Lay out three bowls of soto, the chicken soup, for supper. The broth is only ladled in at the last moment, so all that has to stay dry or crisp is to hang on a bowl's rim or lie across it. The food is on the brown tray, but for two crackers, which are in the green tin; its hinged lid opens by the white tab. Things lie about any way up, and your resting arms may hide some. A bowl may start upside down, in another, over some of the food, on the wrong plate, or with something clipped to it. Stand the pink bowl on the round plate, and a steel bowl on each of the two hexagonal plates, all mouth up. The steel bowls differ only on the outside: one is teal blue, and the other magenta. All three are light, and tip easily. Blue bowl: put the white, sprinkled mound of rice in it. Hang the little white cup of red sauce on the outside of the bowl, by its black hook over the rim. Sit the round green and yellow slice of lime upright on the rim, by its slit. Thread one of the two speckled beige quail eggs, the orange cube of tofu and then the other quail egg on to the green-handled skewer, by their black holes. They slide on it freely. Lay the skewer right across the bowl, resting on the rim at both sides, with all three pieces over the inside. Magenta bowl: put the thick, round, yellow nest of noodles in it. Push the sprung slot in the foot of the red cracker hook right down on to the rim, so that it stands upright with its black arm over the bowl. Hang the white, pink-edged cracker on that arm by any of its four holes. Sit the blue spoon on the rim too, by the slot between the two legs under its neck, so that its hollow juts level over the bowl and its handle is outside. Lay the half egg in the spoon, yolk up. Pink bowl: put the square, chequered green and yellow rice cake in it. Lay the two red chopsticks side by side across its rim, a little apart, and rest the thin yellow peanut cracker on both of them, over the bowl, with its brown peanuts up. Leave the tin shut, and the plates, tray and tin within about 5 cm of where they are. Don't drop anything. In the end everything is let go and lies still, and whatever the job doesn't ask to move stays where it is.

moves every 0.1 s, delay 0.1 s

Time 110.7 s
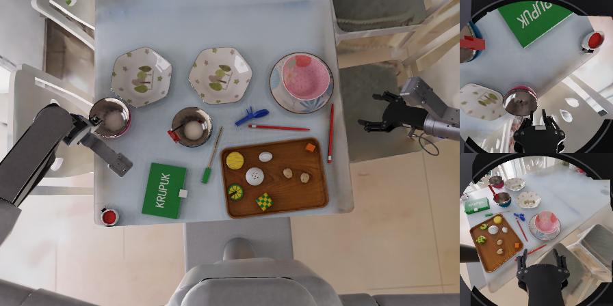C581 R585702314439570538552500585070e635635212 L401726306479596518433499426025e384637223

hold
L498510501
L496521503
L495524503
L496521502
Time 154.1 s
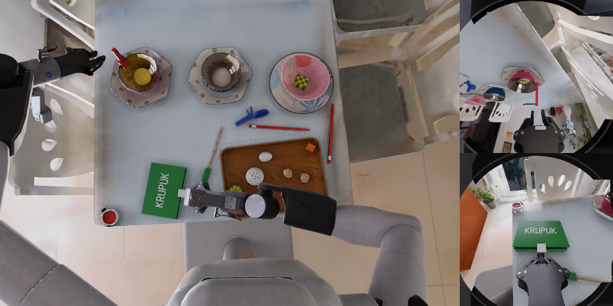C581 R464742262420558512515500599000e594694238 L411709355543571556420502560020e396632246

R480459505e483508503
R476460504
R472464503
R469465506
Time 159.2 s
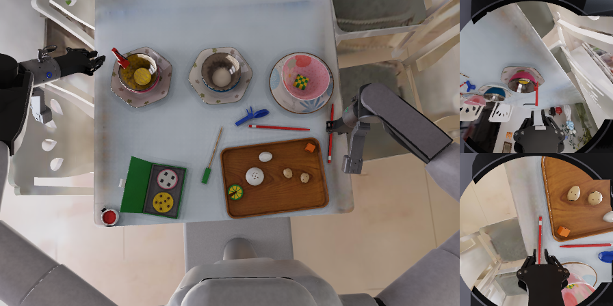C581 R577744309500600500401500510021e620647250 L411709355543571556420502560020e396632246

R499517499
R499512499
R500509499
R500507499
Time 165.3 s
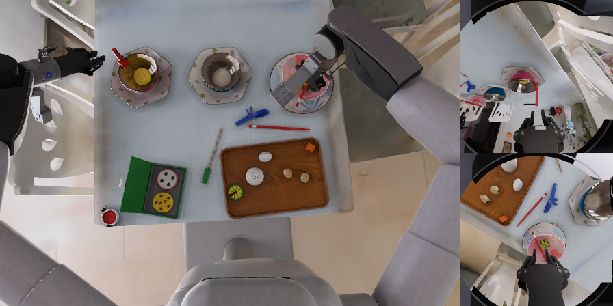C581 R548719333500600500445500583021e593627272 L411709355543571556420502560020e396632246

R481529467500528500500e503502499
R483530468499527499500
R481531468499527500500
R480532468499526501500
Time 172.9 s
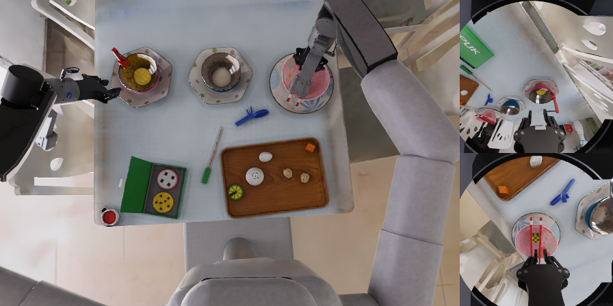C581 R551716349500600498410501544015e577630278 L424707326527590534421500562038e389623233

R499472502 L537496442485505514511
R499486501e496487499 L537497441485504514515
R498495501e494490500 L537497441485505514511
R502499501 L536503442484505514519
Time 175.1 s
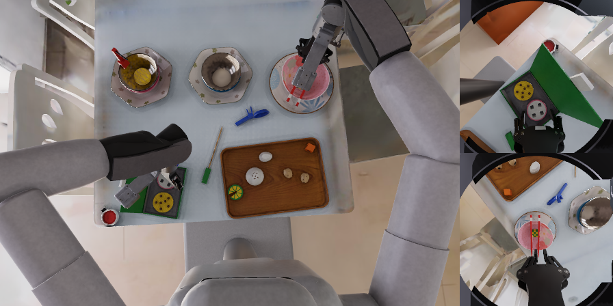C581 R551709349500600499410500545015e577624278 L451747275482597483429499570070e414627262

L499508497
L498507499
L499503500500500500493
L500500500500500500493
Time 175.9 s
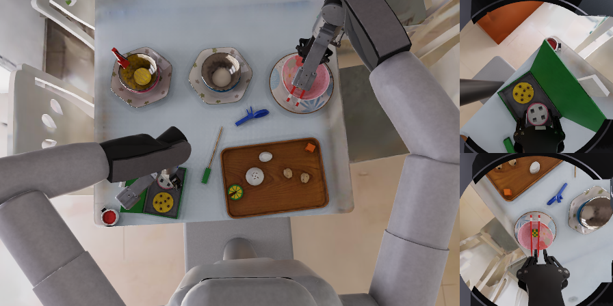C581 R551709349500600499410500545015e577624278 L451749274482597483429499570059e412631261

L500500499500500500460
hold
hold
hold
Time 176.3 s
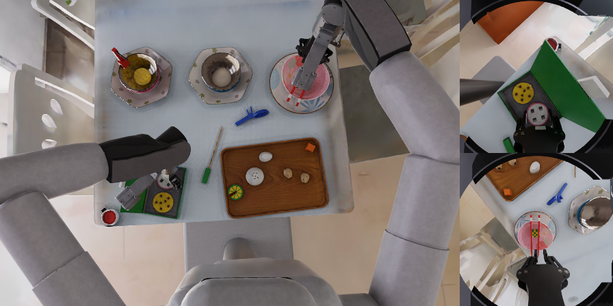C581 R551709349500600499410500545015e577624278 L451749274482597483429499570059e411629260

L500487500
L500474500
L498461506502499499490
L497454511504498498490
L496447522508495495490
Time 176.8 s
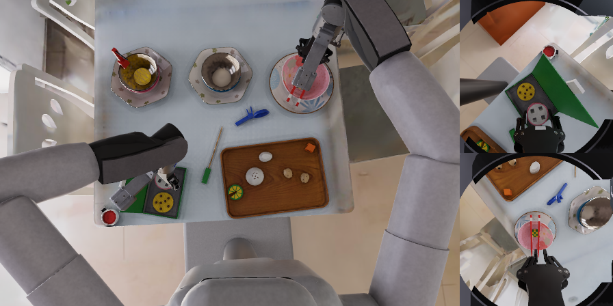C581 R551709349500600499410500545015e577624278 L450736275484597484428499569059e407623256

L495442530511493493490
L491458546515490490490
L489475560519488487490
L487490560519484485490
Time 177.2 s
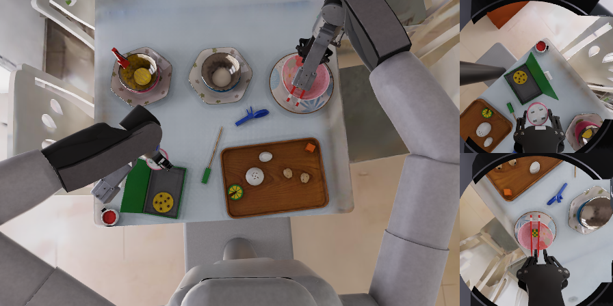C581 R551709349500600499410500545015e577624278 L447719293498600504420496559059e398618244

L487497556518482484490
L489500543516481483490
L491500533514480483490
L492501524512479482490
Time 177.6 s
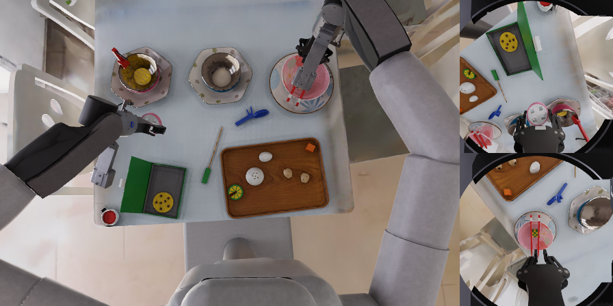C581 R551709349500600499410500545015e577624278 L444718313517594530407506536059e389625233

L494501520511479482490
L495501515511479482490
L496501511510480481490
L496502508509480481490
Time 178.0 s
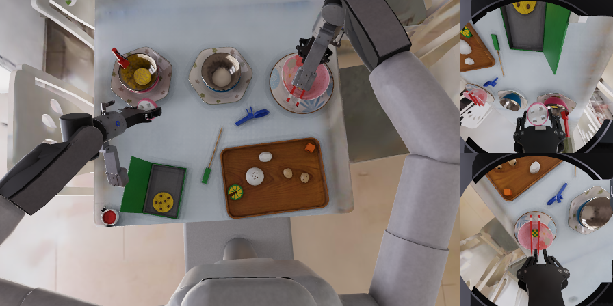C581 R551709349500600499410500545015e577624278 L442717321529580553405528510059e385631224

L495502509509479482490
L497502508510479482490
L497503508510480481490
L497504506509480481490
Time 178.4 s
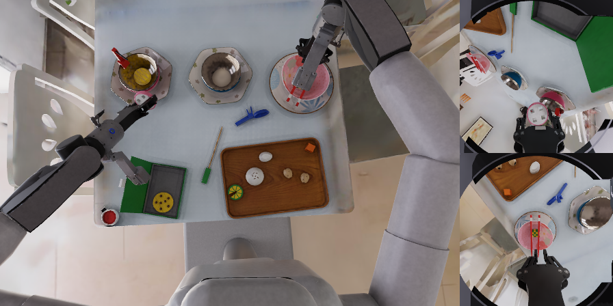C581 R551709349500600499410500545015e577624278 L440715326530560574417555489059e383636218

L496506506508480482490
L498506506508481482490
L499505507509481482490
L500504508509480482490
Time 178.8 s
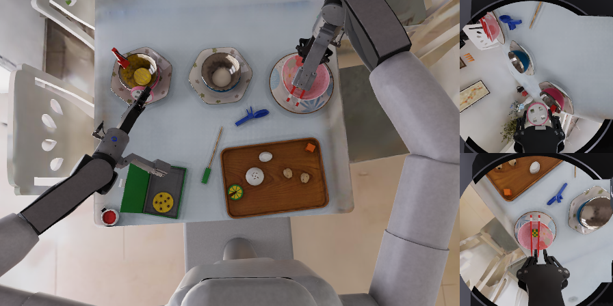C581 R551709349500600499410500545015e577624278 L438715330518541589441577476059e384641221

L500505508509481482490
L500505508509481482490e510533515
L499505509509480482490e513539512
L500505508510480481490
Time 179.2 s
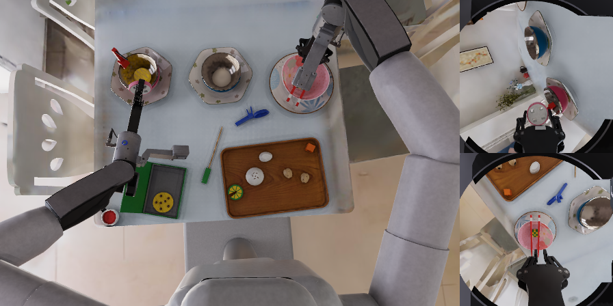C581 R551709349500600499410500545015e577624278 L436715335499525597472593476059e388653227

L500505509510481482490
L499506509509480482490
L499504510509480481490
L500504509510480481490
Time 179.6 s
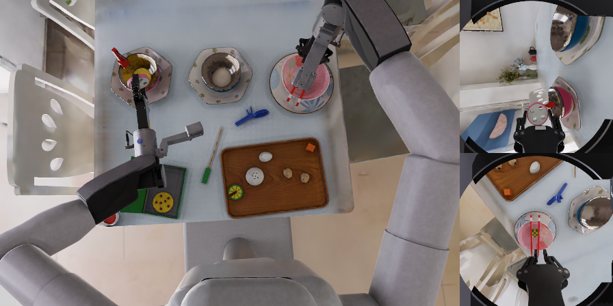C581 R551709349500600499410500545015e577624278 L436716339476513596504599488059e398670231

L497504509510479481490
L497505509509479480490
L497504510510479480490
L497506513510480481490
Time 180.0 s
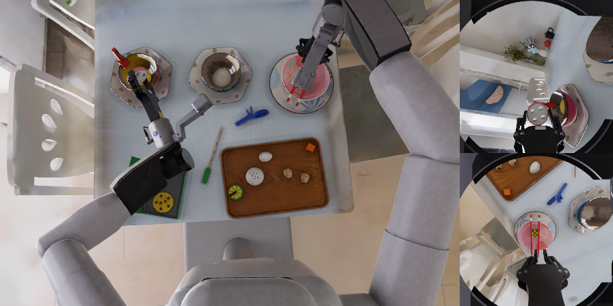C581 R551709349500600499410500545015e577624278 L434716343450509586532594509059e414687232

L496509515509480482490e558531506
L496511518507485486490e552521508
L496518518504489489490
L495511511501494496490
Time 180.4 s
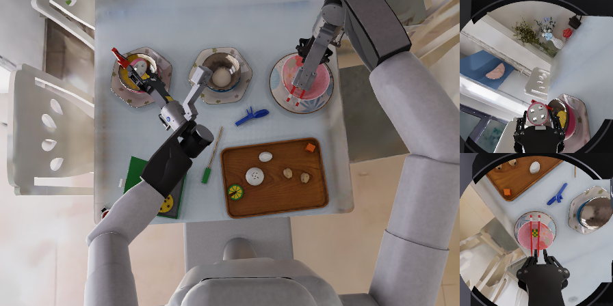C581 R551709349500600499410500545015e577624278 L433721350435512575547584527059e431696235

L498501504
hold
hold
hold
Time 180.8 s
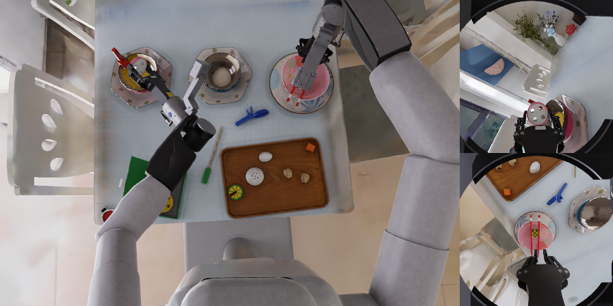C581 R551709349500600499410500545015e577624278 L433721351434512574547584528059e434696237

L496499502498502500490
L493498503496504499490
L491497504497503500490
L493498505
L494501506e503502499
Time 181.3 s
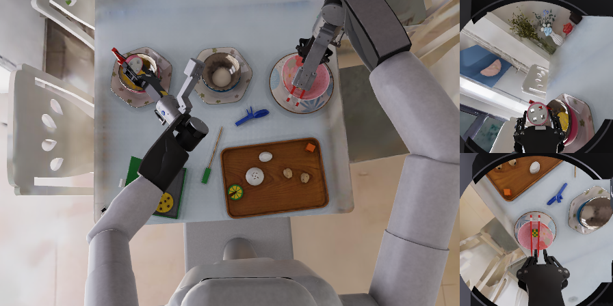C581 R551709349500600499410500545015e577624278 L430720352436516575548585523059e430695236

L494502506e504503498
L492505504
L493505504
L493503505
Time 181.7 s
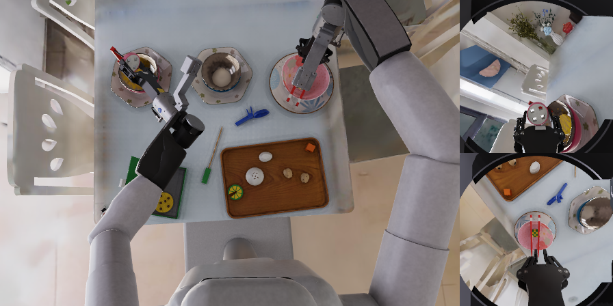C581 R551709349500600499410500545015e577624278 L427722354437516576548585522059e431695237

L493501506
L492501506
L492500506
L493500506
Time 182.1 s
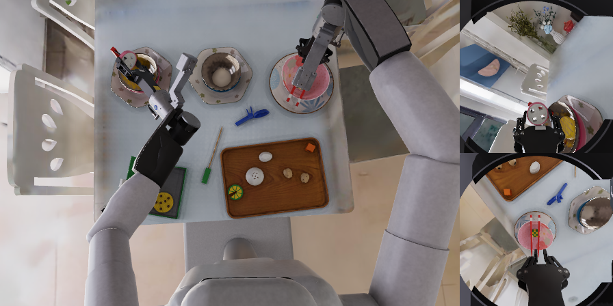C581 R551709349500600499410500545015e577624278 L424722356436516575548585523059e430694238

L494500506
L494500505
L495499504
L498499502
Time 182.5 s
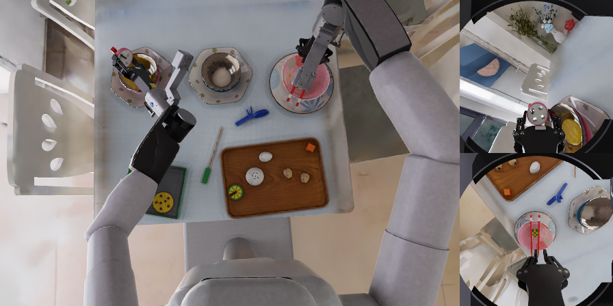C581 R551709349500600499410500545015e577624278 L421722358436516575548585523059e430693239

hold
L500500501500500500514
L501500501500500500510
L501500501500500500508
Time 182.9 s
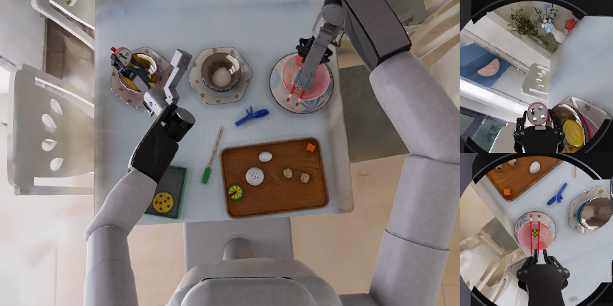C581 R551709349500600499410500545015e577624278 L421722358436516575548585523067e430693239

hold
hold
hold
hold
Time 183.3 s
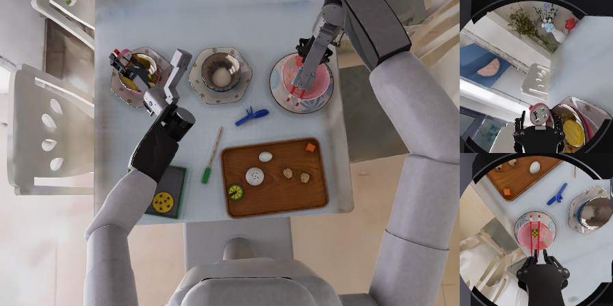C581 R551709349500600499410500545015e577624278 L421722358436516575548585523067e430693239

hold
hold
hold
L508498494
L516496488501499499500
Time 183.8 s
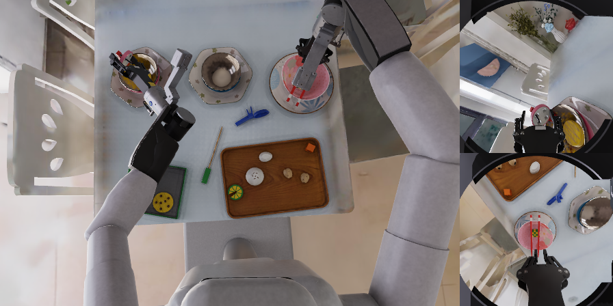C581 R551709349500600499410500545015e577624278 L422721358436515575547585523067e431694239

L514498490507497492491
L507501495513494486491
L500501497516492483483
L500503497517491481488
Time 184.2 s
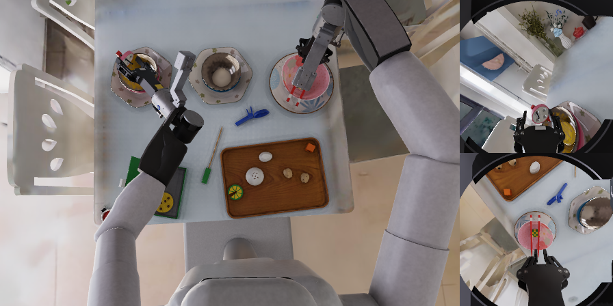C581 R551709349500600499410500545015e577624278 L426720356433514573558571540056e437696238

L500502497518491480482e529508497
L501502498518491480488e530507498
L500505497517491481479
L499504497516491482484
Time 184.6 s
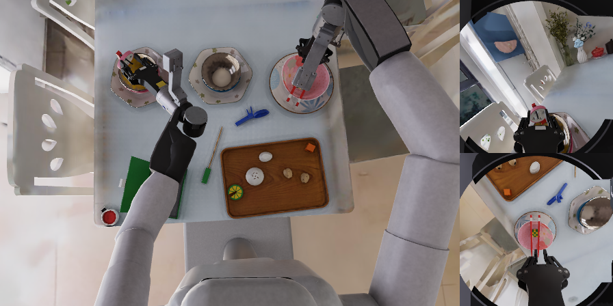C581 R551709349500600499410500545015e577624278 L427720355428514568568538563033e446698238

L499502498512493486491
L499499499509496491500
L496500502504498496500
L493501504
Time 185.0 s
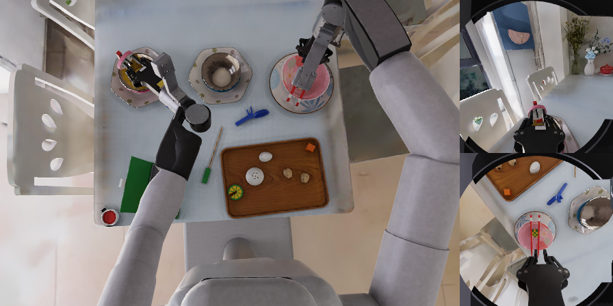C581 R551709349500600499410500545015e577624278 L427720355426515566567519571024e450698239

L491499505
L491498505
L490499505
L490499505
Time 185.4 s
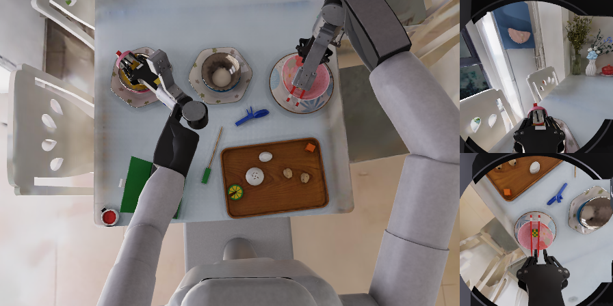C581 R551709349500600499410500545015e577624278 L425720358426515566567519571024e450697240

L491499504
L493499503
L494499503
L494499503
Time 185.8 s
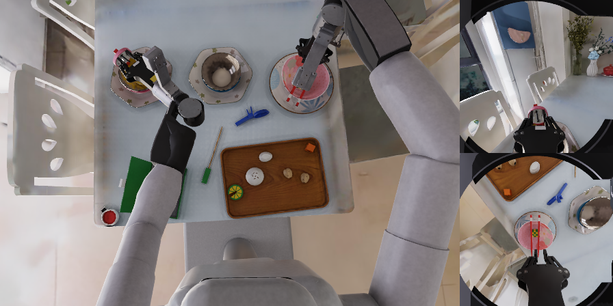C581 R551709349500600499410500545015e577624278 L422720359426515566567519571024e449696242

L495499502
L496500500
L497500500
L498500500
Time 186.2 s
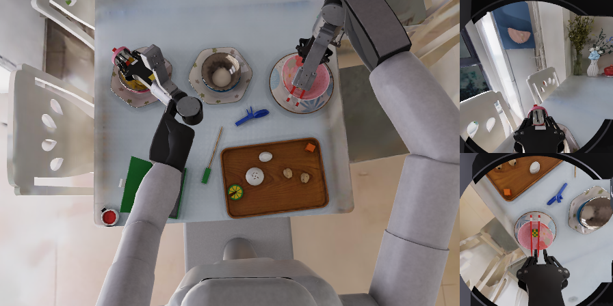C581 R551709349500600499410500545015e577624278 L421719360426515565567519571024e449696242

hold
L498500499
L498500499
L498500499
L498500500
L498501500
L498501499
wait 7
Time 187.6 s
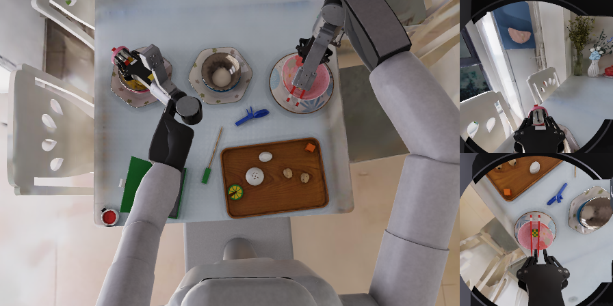C581 R551709349500600499410500545015e577624278 L421719360426515565567519572024e449696241

hold
L507499495
L514498490
L526494482
L536491476
L536485477497506501500
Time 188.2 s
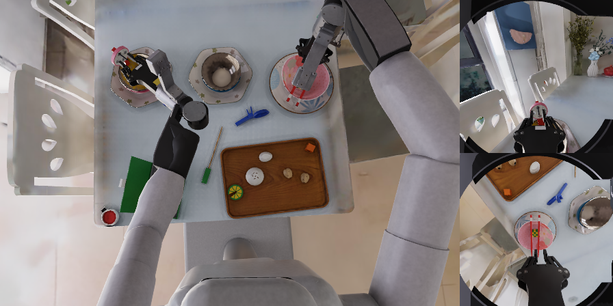C581 R551709349500600499410500545015e577624278 L429716353425515565566519572024e449699237

L530480480493511503500
L522487483489517507508
L519498485486523510508e471511462
L515504484485524511506e464506464
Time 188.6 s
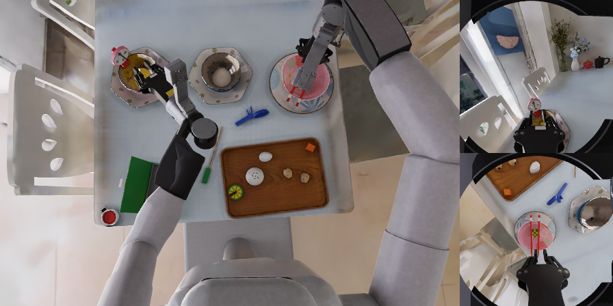C581 R551709349500600499410500545015e577624278 L440712347441520579579537550030e442702226

L513505483484523510500
L514502484484524511508
L516500485485524511507
L515501485485524511505
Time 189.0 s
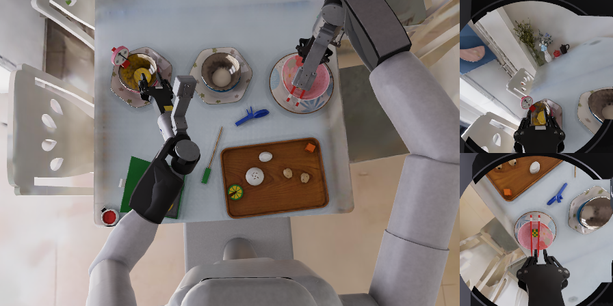C581 R551709349500600499410500545015e577624278 L446714340467534588583556510038e424699217

L515501485485525511500
L514498486485524511508
L513498487485524512507
L514497488486524512505
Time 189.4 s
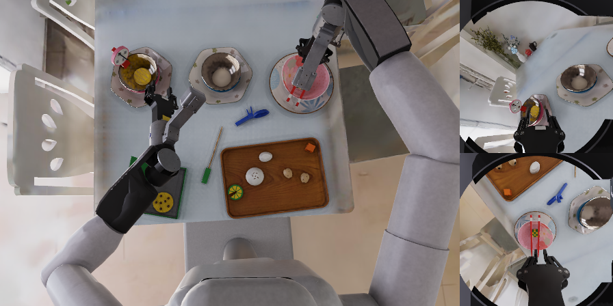C581 R551709349500600499410500545015e577624278 L453716333493553585570564466045e405686219

L512498488486524512500
L512498488486524511508
L511497489486524512507
L512497489486524512505
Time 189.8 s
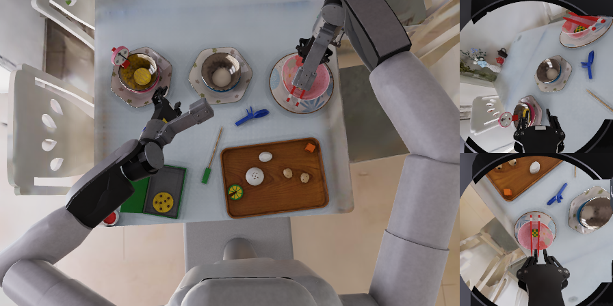C581 R551709349500600499410500545015e577624278 L460718326511572569541560431052e393667226

L512497490486524511500
L510498491486523511508
L510498491486523511508
L513498490486524511505
